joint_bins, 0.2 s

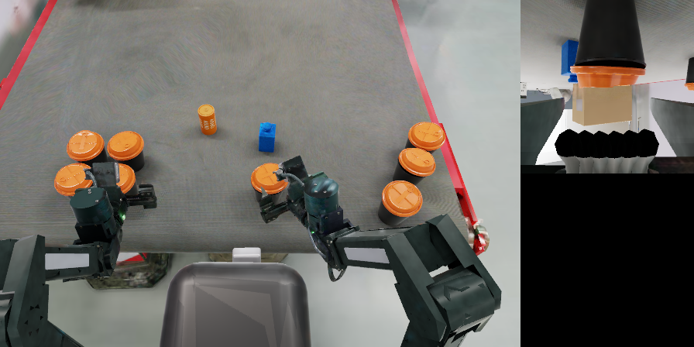R joints 23 104 41 41 -4 -3, 426 -51 129, 79 44 -42, -49 87 0, 86. L joints 5 95 28 45 1 2, 413 309 132, 91 10 -41, -11 99 0, 87. Camera -17 -1 842, 55 0 -84, 2 -100 2

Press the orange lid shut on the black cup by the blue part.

105 139 189 33 97 98 255 103 130 151 89 131 131 254
